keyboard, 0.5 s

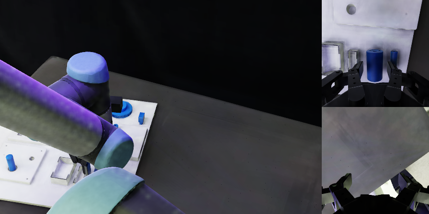R 316 601 571, -1 100 -1, 47 0 -88, 85. L -137 870 787, 0 100 0, 99 0 -13, 45. Camera 911, 0 66 76, 100 0 0

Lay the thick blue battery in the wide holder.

L> x40
